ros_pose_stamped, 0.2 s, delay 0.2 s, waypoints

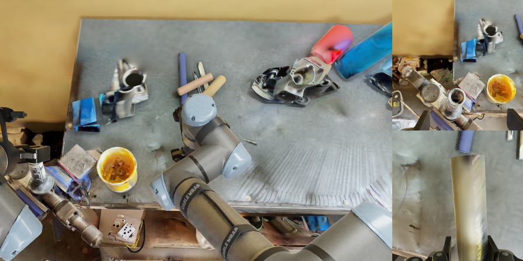R 489 -46 97, 0 1 -100, 27 -96 -1, 43. L 377 317 421, 48 2 -88, 2 -100 -1, 88. Camera -7 -52 1349, 43 1 -90, 2 -100 0
right_pose: {position: {x: 0.4886, y: -0.0460, z: 0.0975}, orientation: {x: -0.991, y: -0.137, z: -0.001, w: 0.004}}
right_gripper: {position: 0.0426}
left_pose: {position: {x: 0.3775, y: 0.3171, z: 0.4213}, orientation: {x: -0.968, y: -0.008, z: -0.249, w: 0.007}}
left_gripper: {position: 0.0876}

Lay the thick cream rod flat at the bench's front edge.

right_pose: {position: {x: 0.4307, y: -0.0280, z: 0.0314}, orientation: {x: -1.000, y: 0.003, z: 0.000, w: 0.002}}
right_gripper: {position: 0.0028}
